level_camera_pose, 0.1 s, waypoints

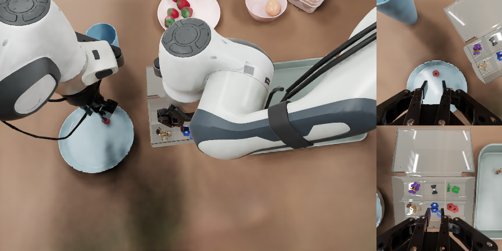R -6 706 275, 0 100 0, 99 0 12, 27. L -221 671 294, 0 100 0, 92 0 -39, 36. Camera 750, -1 93 36, 100 1 0
R498676319500600500599500512027 L445668324500600500592500461036

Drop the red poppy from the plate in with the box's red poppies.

R500673319500600500599500513027 L446669325500600500598500478037
